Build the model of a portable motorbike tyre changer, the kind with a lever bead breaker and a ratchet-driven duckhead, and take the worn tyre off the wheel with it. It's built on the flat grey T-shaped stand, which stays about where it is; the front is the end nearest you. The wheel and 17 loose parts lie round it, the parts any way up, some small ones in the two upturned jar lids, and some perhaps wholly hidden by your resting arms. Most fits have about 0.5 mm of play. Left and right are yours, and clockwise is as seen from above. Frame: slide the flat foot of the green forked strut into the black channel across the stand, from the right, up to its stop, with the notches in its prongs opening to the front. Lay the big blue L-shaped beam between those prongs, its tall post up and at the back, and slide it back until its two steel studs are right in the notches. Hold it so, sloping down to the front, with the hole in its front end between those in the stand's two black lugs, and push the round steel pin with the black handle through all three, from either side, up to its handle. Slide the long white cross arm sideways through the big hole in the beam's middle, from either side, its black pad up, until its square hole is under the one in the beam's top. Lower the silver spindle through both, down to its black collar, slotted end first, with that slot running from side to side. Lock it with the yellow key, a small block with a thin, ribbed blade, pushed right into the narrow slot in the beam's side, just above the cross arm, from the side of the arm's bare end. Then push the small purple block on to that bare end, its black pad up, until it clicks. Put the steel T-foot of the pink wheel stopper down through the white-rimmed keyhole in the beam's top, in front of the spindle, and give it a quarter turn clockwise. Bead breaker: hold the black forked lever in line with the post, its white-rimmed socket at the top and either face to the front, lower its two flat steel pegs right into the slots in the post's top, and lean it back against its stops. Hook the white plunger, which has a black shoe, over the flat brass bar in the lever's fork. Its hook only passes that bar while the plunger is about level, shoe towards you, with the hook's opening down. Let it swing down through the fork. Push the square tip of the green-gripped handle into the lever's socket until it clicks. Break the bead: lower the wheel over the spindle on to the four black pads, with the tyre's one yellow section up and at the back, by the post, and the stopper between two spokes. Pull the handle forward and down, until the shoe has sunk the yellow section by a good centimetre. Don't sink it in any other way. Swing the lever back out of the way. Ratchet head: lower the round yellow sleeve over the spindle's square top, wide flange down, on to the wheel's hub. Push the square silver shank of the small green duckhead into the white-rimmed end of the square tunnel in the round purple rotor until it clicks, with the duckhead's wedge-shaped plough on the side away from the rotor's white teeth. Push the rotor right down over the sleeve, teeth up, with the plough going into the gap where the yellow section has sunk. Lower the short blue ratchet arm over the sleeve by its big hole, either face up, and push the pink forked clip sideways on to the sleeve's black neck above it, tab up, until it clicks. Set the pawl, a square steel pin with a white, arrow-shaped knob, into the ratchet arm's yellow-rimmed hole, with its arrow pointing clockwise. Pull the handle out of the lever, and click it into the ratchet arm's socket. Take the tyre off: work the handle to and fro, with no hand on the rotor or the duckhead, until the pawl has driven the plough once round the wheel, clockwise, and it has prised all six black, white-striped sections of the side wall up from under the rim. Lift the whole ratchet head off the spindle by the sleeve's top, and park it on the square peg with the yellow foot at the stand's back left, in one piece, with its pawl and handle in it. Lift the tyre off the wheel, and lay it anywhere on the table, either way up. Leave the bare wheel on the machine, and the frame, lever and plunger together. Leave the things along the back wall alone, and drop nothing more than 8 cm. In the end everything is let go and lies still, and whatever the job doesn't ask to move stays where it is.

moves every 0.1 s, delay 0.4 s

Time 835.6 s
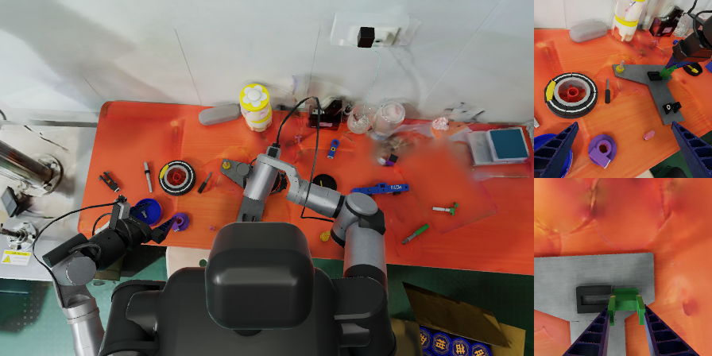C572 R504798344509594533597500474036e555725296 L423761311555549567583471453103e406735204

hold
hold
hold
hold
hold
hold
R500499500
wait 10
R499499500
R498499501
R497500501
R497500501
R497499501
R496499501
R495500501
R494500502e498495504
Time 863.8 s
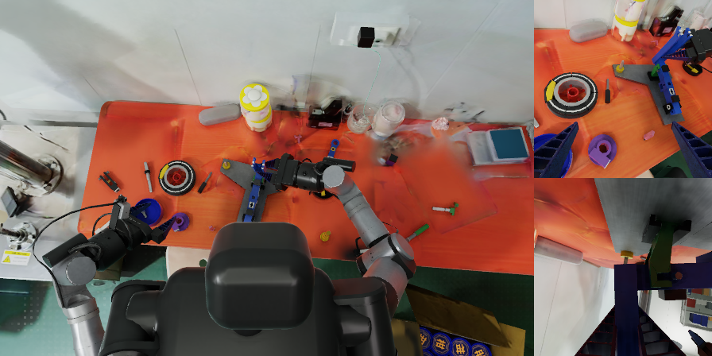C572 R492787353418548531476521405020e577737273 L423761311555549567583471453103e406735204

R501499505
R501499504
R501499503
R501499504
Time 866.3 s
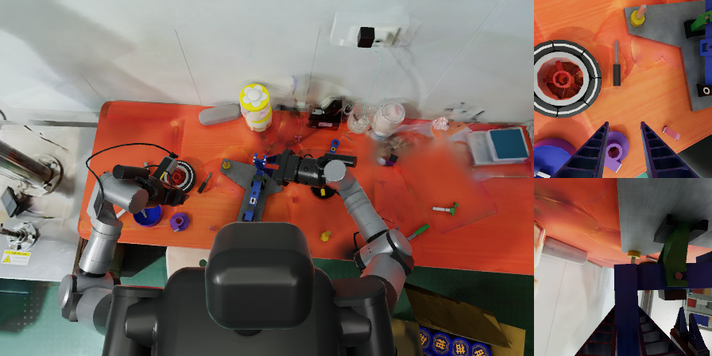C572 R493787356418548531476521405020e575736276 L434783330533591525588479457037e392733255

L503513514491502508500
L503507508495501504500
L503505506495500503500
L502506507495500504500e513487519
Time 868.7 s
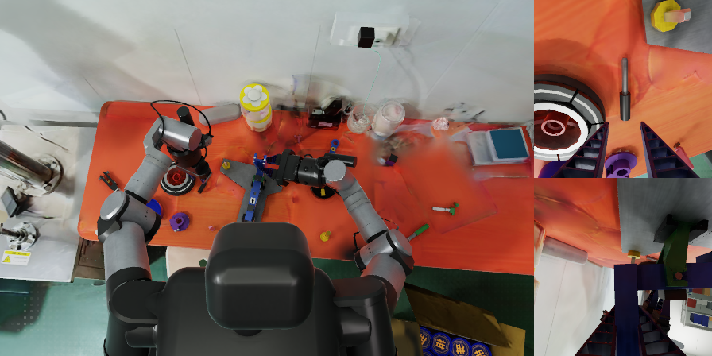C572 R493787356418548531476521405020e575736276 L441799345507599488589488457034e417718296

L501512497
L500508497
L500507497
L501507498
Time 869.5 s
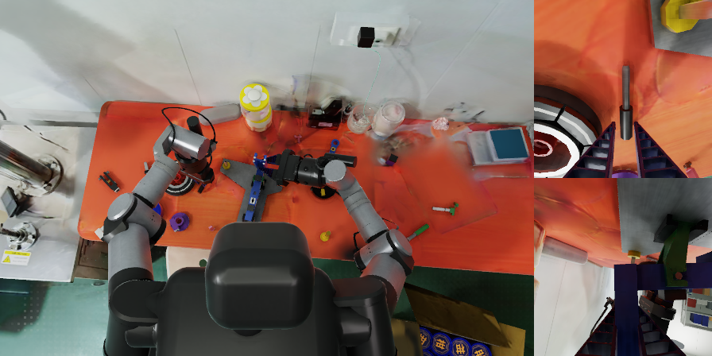C572 R493787356418548531476521405020e575736276 L442807343503599489589493456022e420721295

L500504498
L500503498
L500502498
L500502498
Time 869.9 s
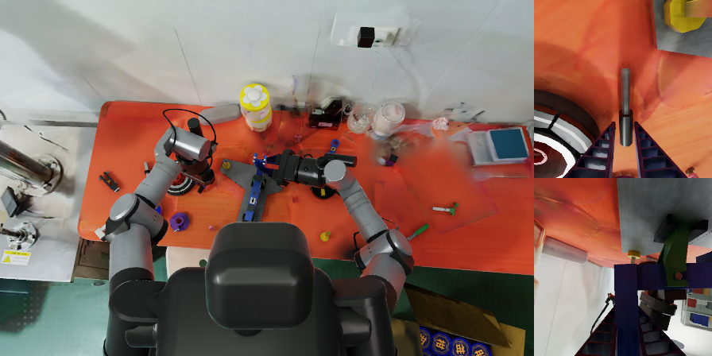C572 R493787356418548531476521405020e575736276 L442809343503599489589493456022e421722295

L500502498
L500502498
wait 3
L500500500500500501478
L500500500500500501478
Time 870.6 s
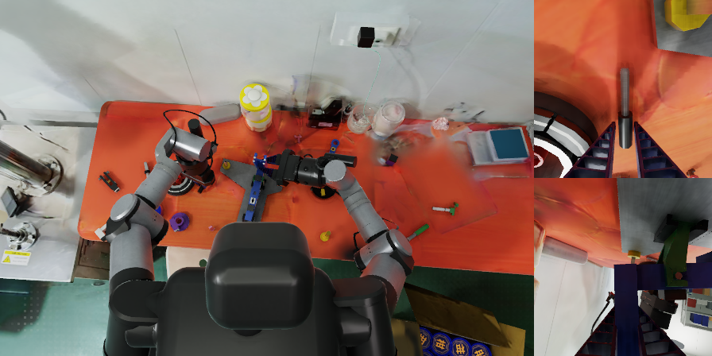C572 R493787356418548531476521405020e575736276 L442810343503599489589493456022e421722295

L501500500500500500486
L500500500500500500486
L500499500500500500486
hold
hold
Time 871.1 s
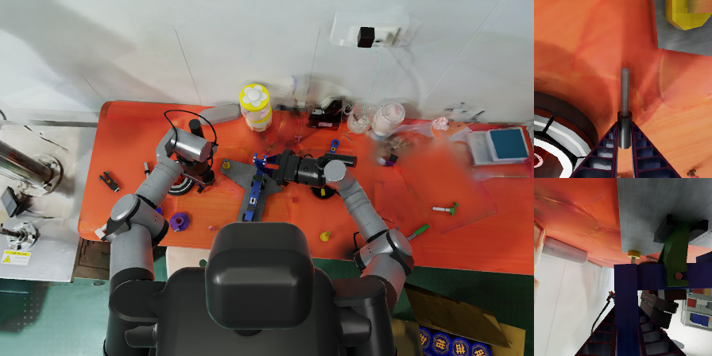C572 R493787356418548531476521405020e575736276 L442810343502599489589493456015e421722295

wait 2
L500489500
L500478500
L503480498501507499490
L506487494502514499490
L508495490501517499490
L508499489501518499490
L508500488502518499490
L507500488502518499490
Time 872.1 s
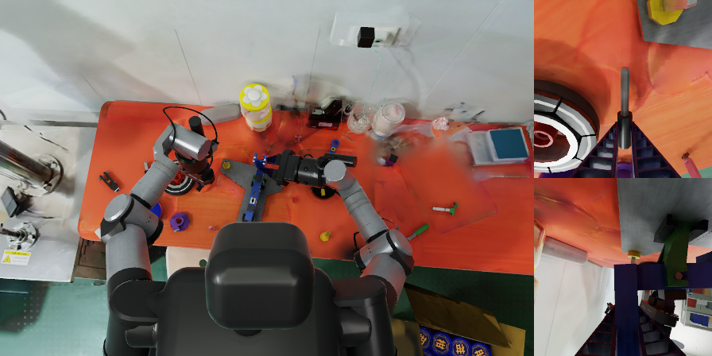C572 R493787356418548531476521405020e575736276 L443804342502599490586493450015e417721294

L507500489502519499490
L507500489501519500490e492496499
L507500489501518500490e492495500
L508499491502518499490
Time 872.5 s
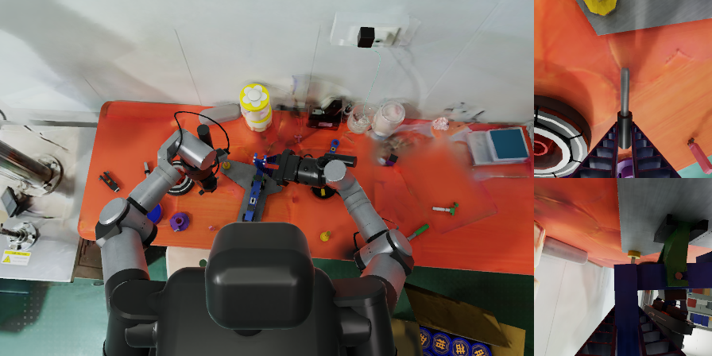C572 R493787356418548531476521405020e575736276 L447803337501600491570493429015e414722292

L509499490502519499490
L508500489502519499490
L507500489502518499490
L507500489502518499490
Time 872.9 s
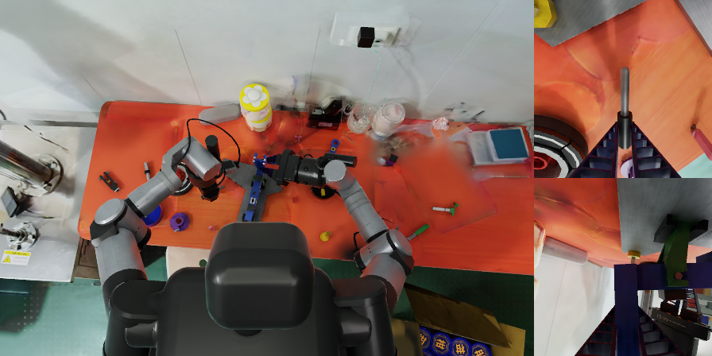C572 R493787356418548531476521405020e575736276 L450803333499600493549494413015e411722291

L508500489502518499490
L508500489502518499490
L508500489502519499490
L508500489501519499490
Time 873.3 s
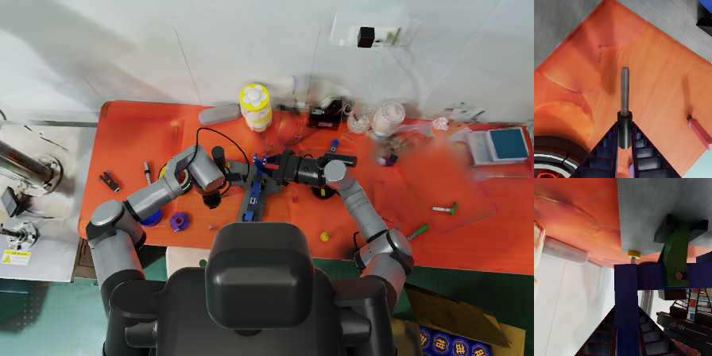C572 R493787356418548531476521405020e575736276 L453802328500600496524496403015e409722290

L508500489501518499490
L507500490502517499490
L504500494502510500490
L505501497500504500490
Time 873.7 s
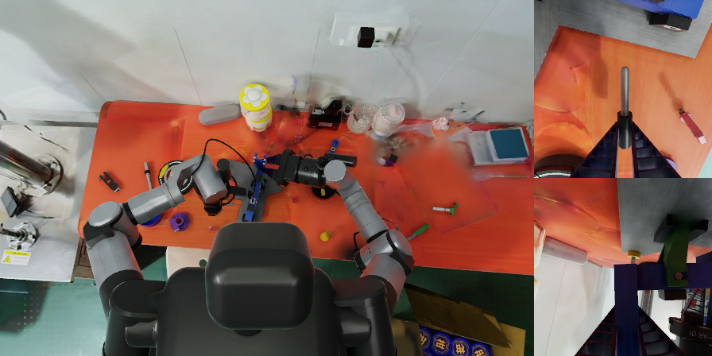C572 R493787356418548531476521405020e575736276 L457802324500600498496498400015e407722289

L506502499
L507502499
L506502499
L506501500
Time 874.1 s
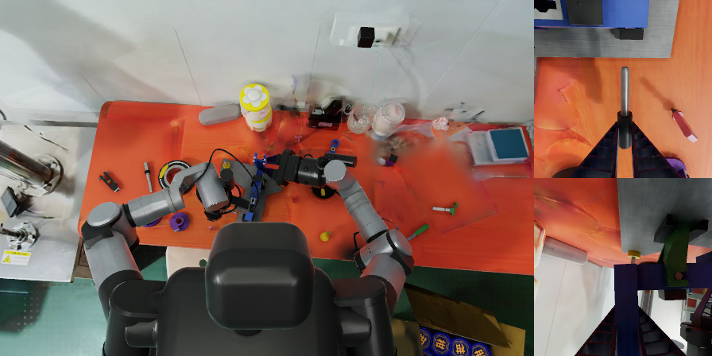C572 R493787356418548531476521405020e575736276 L459802320501600500478500403015e406722288

L506501500
L506502500501501500490
L504501500
hold
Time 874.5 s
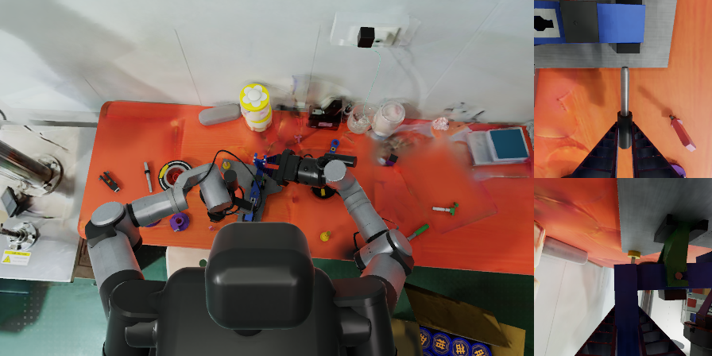C572 R493787356418548531476521405020e575736276 L462803319501600499477499403015e408722289

hold
hold
hold
hold
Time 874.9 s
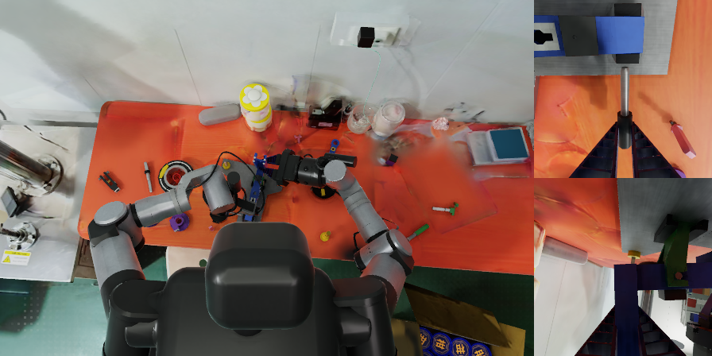C572 R493787356418548531476521405020e575736276 L464804319501600500476500403015e409723289

hold
hold
R499500500
R499500499
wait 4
L500501498
L500501497500499500490
L500501497
L499502498
L499502499
L499501498
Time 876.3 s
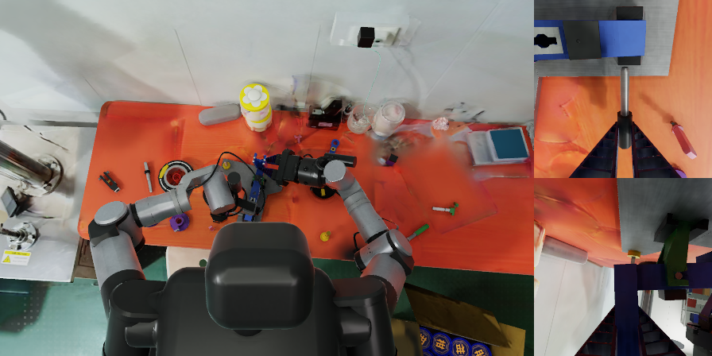C572 R493787356418548531476521405020e575736276 L464804319501600500476500403015e409723289

hold
hold
hold
hold
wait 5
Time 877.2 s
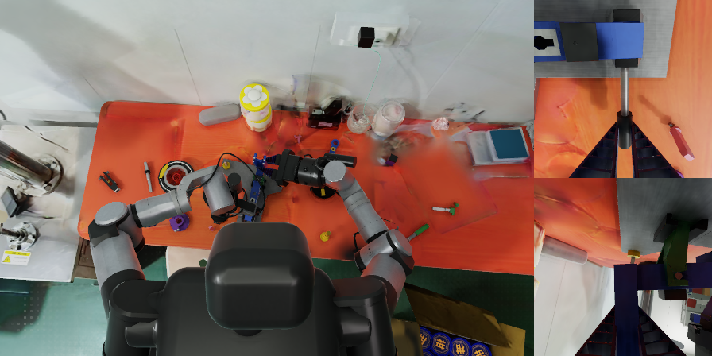C572 R493787356418548531476521405020e575736276 L464804318501600500477500403015e409723289

L500500500
L501500500
L502500500
L503500500
L504500499
L504500500
L506500500
L508499499
L510499499
L509499499
L508499500e505496506
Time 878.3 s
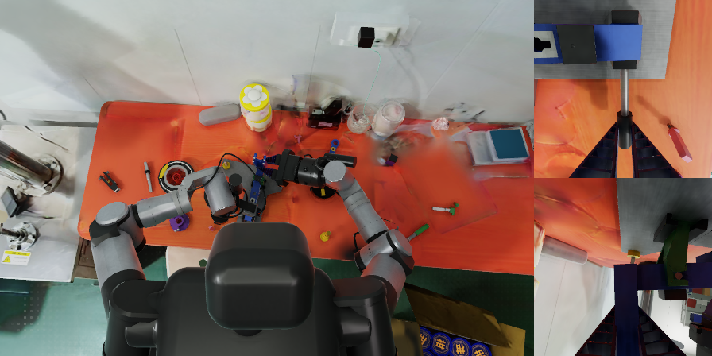C572 R493787356418548531476521405020e575736276 L464804318500600500477500403015e410724289

L506499500e504495506
L506499500
L506499500
L508499500
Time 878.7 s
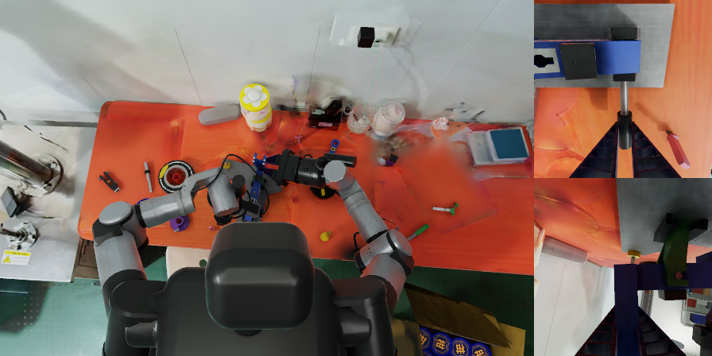C572 R493787356418548531476521405020e575736276 L467804317501600500477500403015e411724289

L507499500
L507499500
L507499500
L508499499
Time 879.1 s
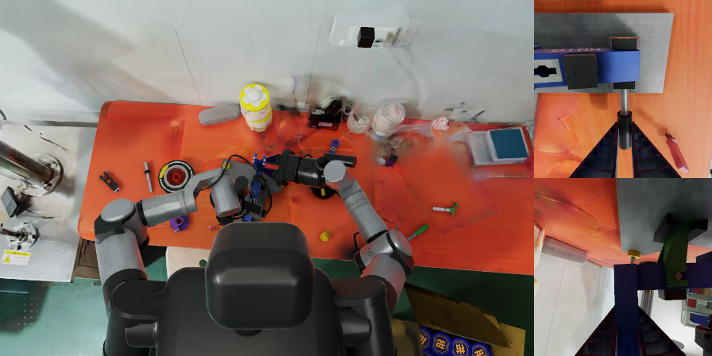C572 R493787356418548531476521405020e575736276 L469804317501600500477500403015e413723291

L507499500
L507499500
L508499500
L509499499
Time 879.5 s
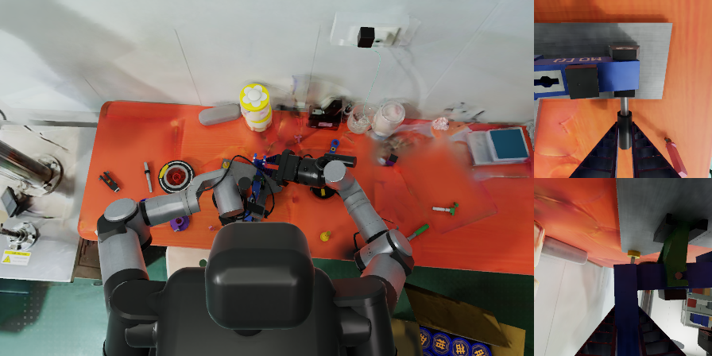C572 R493787356418548531476521405020e575736276 L470804316500600500477500403015e414724291

L508499499
L509499499e505496505
L511499499e507495506
L512498499
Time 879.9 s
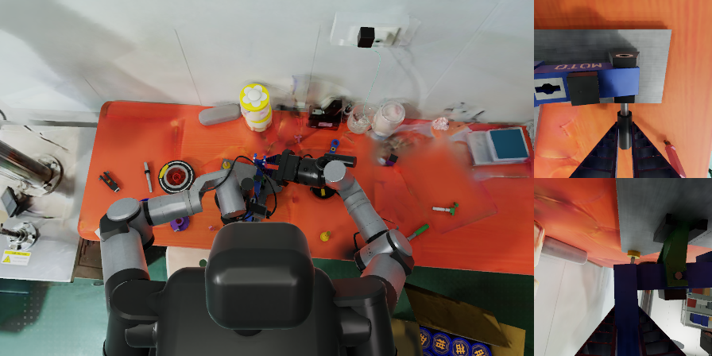C572 R493787356418548531476521405020e575736276 L472804316500600500477500403015e415724291

L510498499
L509498499
L500500500500500500490
L500500500
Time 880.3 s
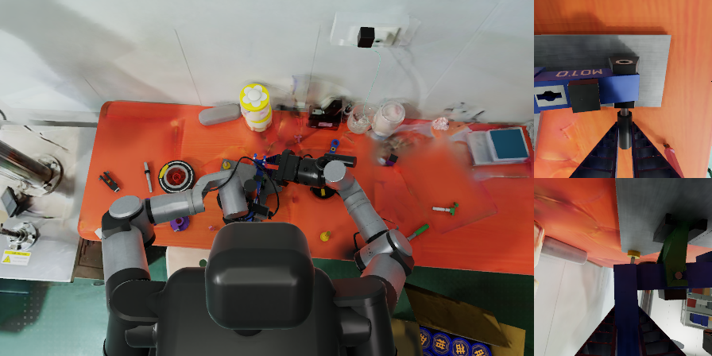C572 R493787356418548531476521405020e575736276 L473804316499600500477500403015e417723293

hold
hold
L503499500
L506499500500501498490
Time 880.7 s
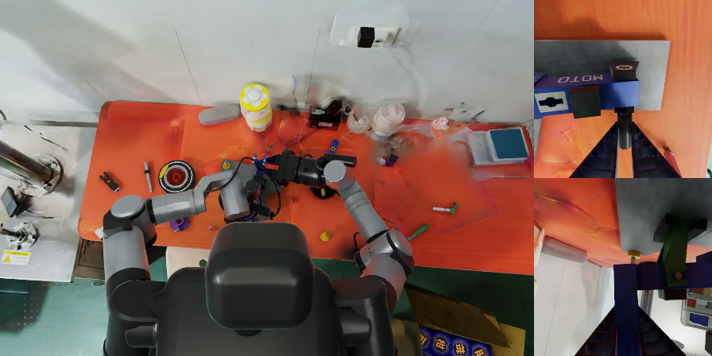C572 R493787356418548531476521405020e575736276 L474804315500600500477500403015e417723293

L507499500
L506498500
L505498500
L506499500
L507499500
L506498500
L504498500
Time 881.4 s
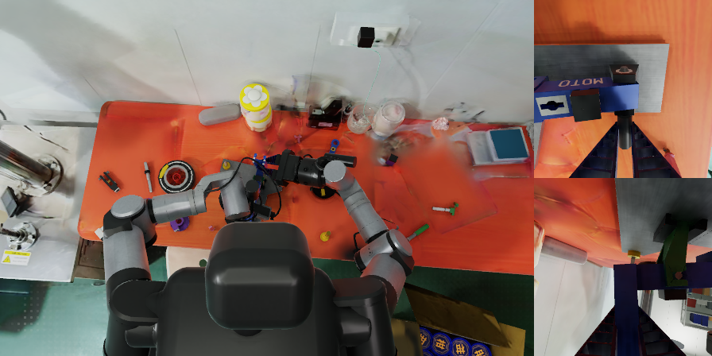C572 R493787356418548531476521405020e575736276 L475804315501600500477500403015e418723293

L503499501
L503499501
L503498501
L503498501
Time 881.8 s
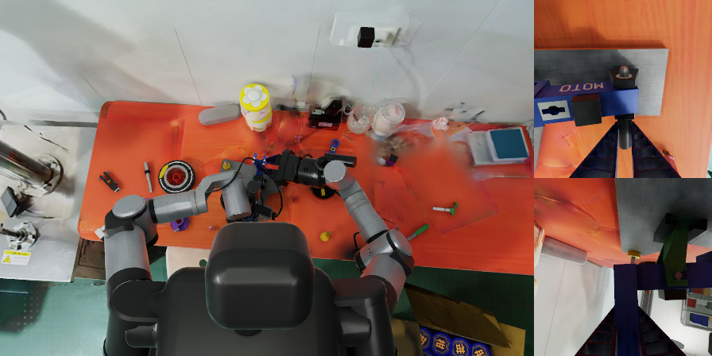C572 R493787356418548531476521405020e575736276 L476804315501600499477500403015e418723293

L503499500
L500500500
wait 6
R500500500500501499514 L500500500500500501514
R500500500500501499513 L500500500500500501513
R500500500500500500510 L500500500500500500510
R502502499 L497501500
L497501500
L498501499
hold
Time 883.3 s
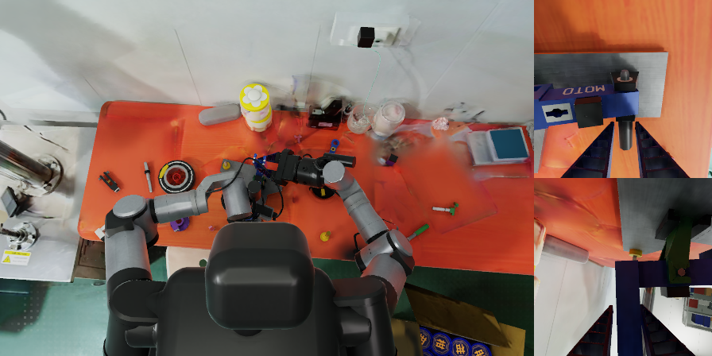C572 R492786356419548532475521405031e576736275 L477804315502600500476500403025e419723293

hold
hold
hold
hold
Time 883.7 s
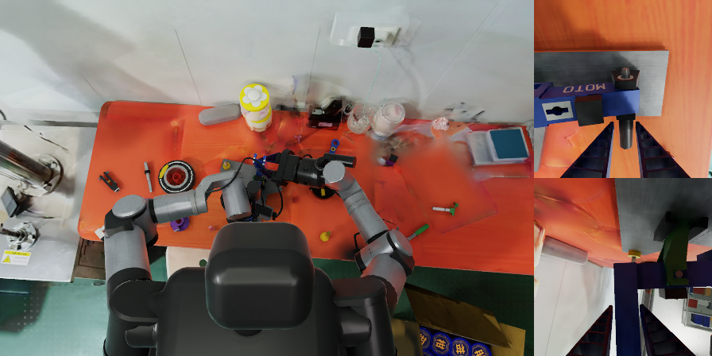C572 R493786356419549532475521405031e576736275 L477804315501600500476500403026e418723293

hold
R505497498500500500519
R510494496501500500519
R512493495501500500510
R511492495
R511492495
R508494496
R517486487504497496500
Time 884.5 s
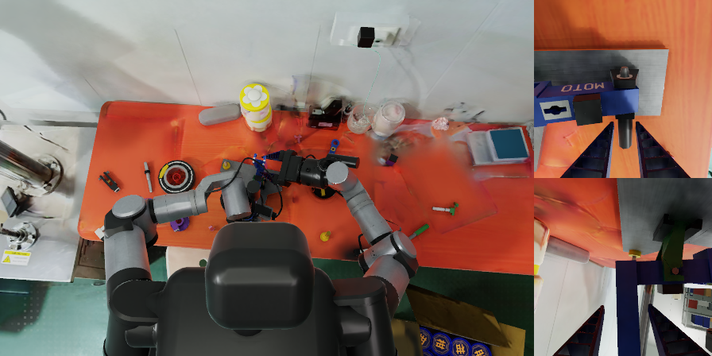C572 R495785355419549532475521406049e578735274 L476804315501600500477500403026e418723293

R528476477508496493500
R534469471511495490500
R533467466513493489500
R532466466514493489500
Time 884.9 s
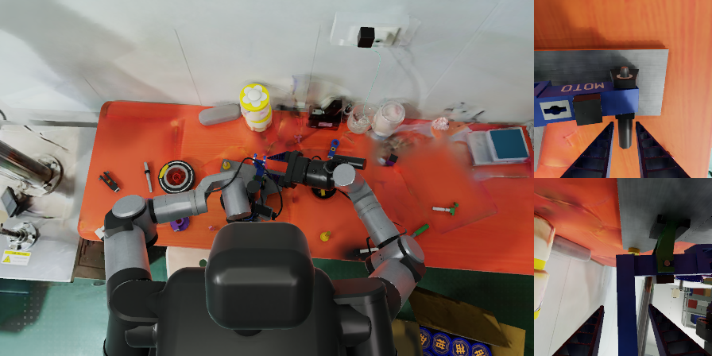C572 R500782353419549532476523406049e584733271 L476804315501600500477500403026e418723293

R533468466514493488500
R532467466514493488500
R533466466514493488500
R533467465514493488500
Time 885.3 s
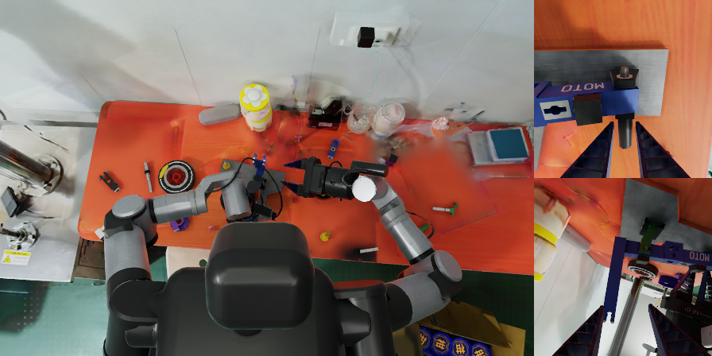C572 R515770341424555535488540409049e600722260 L476804315501600500477500403026e418723293

R534468466514494488500
R520482480508497493500
R506495494
hold
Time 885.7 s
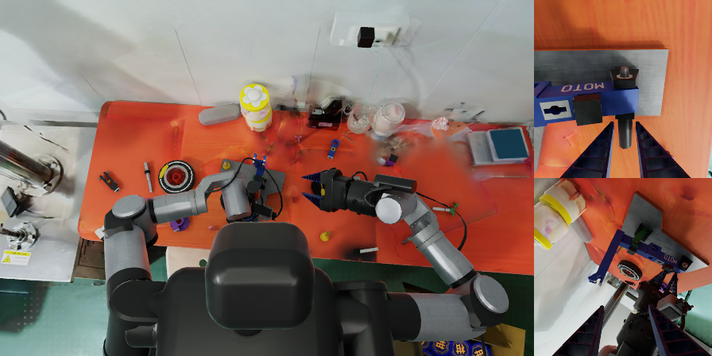C572 R529757327431560540505559420049e612706245 L476804315501600500477500403026e418723293

hold
hold
R502501501501500499500e500499500
R507507503505500496500e500499496
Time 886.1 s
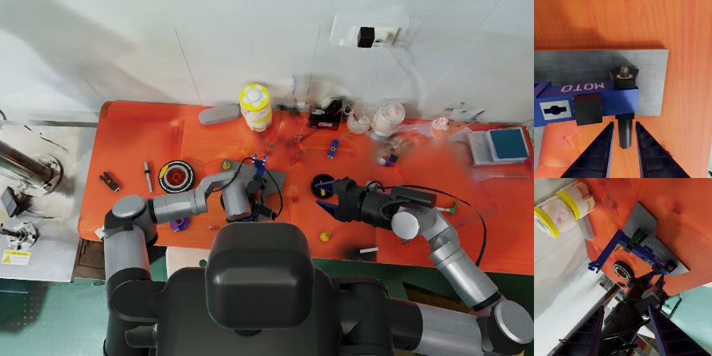C572 R536751321434562543513566426049e615696235 L476804315501600500477500403026e418723293

R515515504509500492500e499498491
R521521502513499489500e499496486
R527524501517499485500e498494481
R531526497519498481500e497493478
R531523492520495479500e496490476
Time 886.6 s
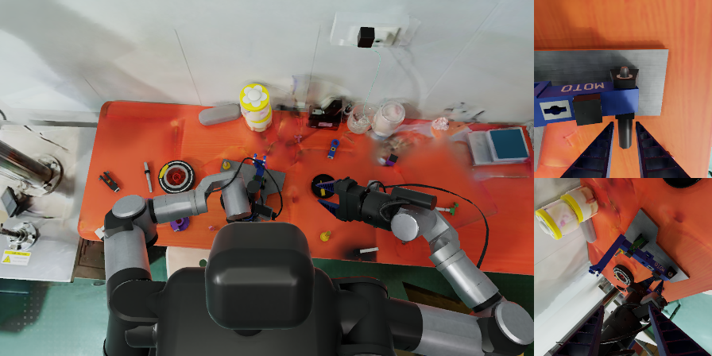C572 R538752322437562547517569430049e615695233 L476804315501600500477500403026e418723293

R531519488521493477500e495487476
R529514484522491475500e494485475
R522508479522489475500e493483476
R516502475521488475500e493481477
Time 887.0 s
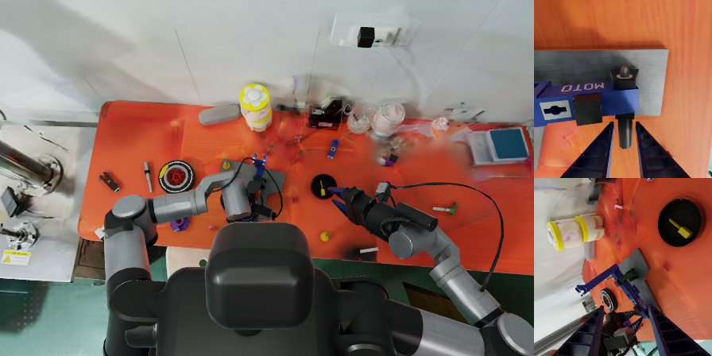C572 R550762323450561562538579452049e614693226 L476804315501600500477500403026e418723293

R510498472520487476500e492479480
R504493472519486478500e492479483
R498491472516487481500e492480486
R495489474514489484500e493482488
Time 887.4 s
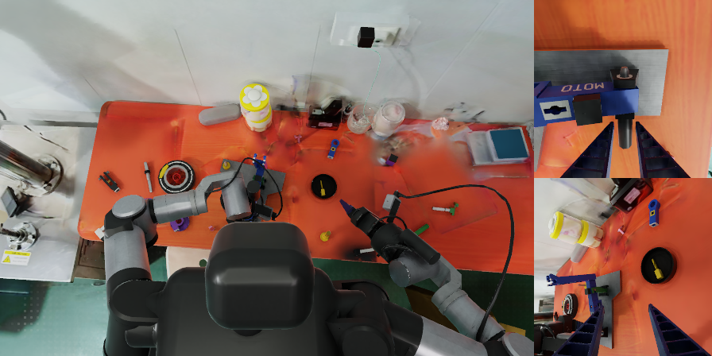C572 R561766317461553575571569488049e612686216 L476804315501600500477500403026e418723293

R493489478511490488500e494484491
R494492483508492491500e495488494
R497495490505496495500e497493496
R499498496e498497498
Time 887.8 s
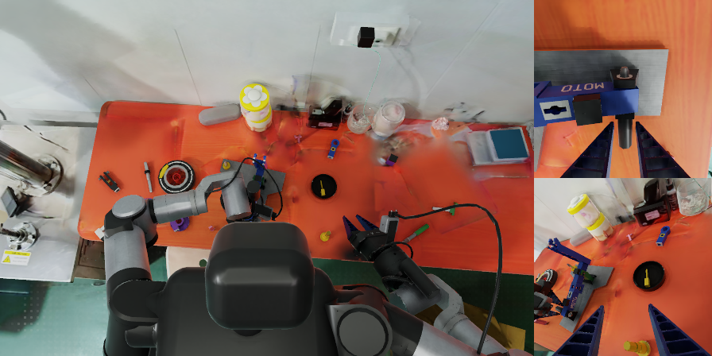C572 R562762306460543581588542521049e609678210 L476804315501600500477500403026e418723293

hold
hold
hold
hold
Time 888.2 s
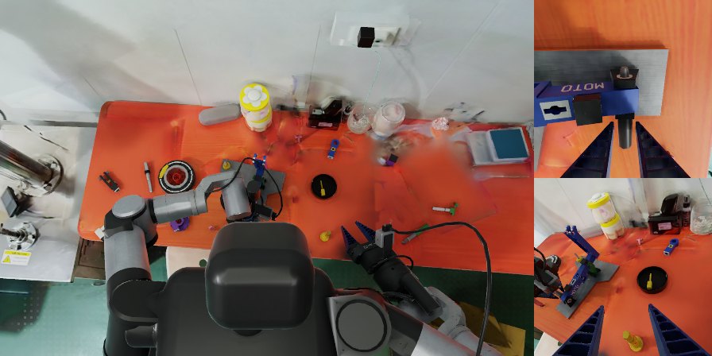C572 R560759300457539582590529533049e607674207 L476804315501600500477500403026e418723293

L500486500500499500516
L500471500500499500516
L491463501502496499510
L479464499503491499500
L467467496504487498500
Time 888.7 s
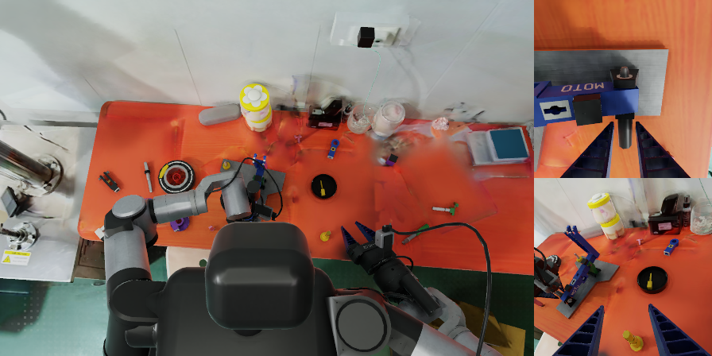C572 R560759300457539582590529533049e607674207 L476804315501600499477500403029e417723293

L462469493504485497500e454475489
L476482495502491498500e472480494
L496494500
L503499500
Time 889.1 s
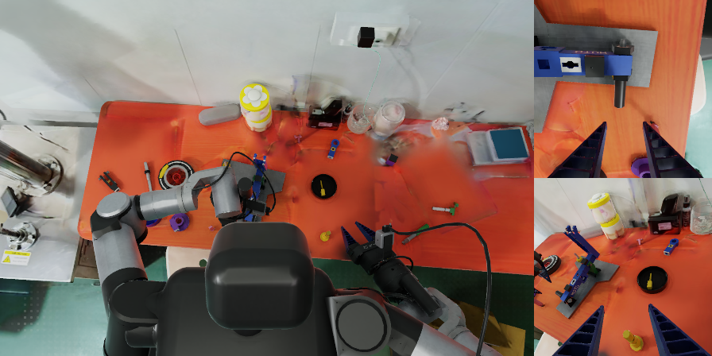C572 R560759300457539582590530533049e607674207 L469790314501600502487502401041e410718293

L502499501
L502499501
hold
hold
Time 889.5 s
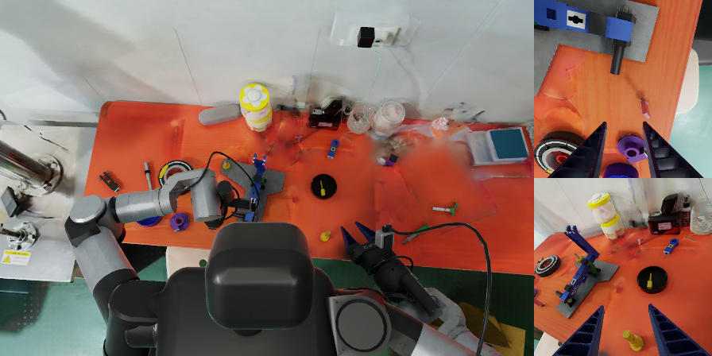C572 R560759300457539582590530533049e607674207 L461784312503600504498504400041e400712291

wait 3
L501500500500499499500e500501499
L503501501500495497500e498505496
L505503501500490495500e496511491
L507504502500486492500e494516486
L507505503500481490500e492519481
L504505505500476489500e491522475
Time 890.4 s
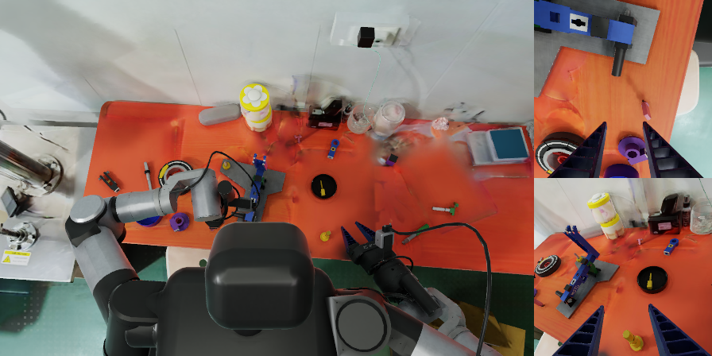C572 R560759300457539582590530533049e607674207 L462784313504600505499505400041e400713290

L500505507500472488500e490524470
L493506509500468487500e488524464
L484507511500464488500e488524459
L473509512499461489500e489522455
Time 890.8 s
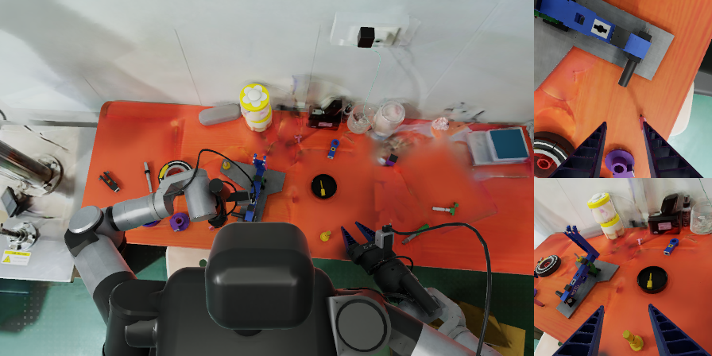C572 R560759300457539582590530533049e607674207 L465785314514599508524504403041e398719284

L461510512499460490500e490519451
L447512510500458492500e490515447
L436513504500456495500e491510445
L426513497500456497500e493505445
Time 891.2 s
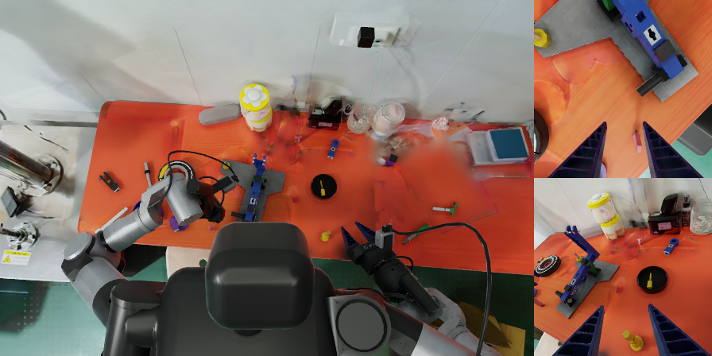C572 R560759300457539582590530533049e607674207 L460788319525595519567497426041e394728269

L417511490501457499500e494501444
L411509481501459502500e496496446
L410506474501462504500e498492449
L412502468502465506500e499489452
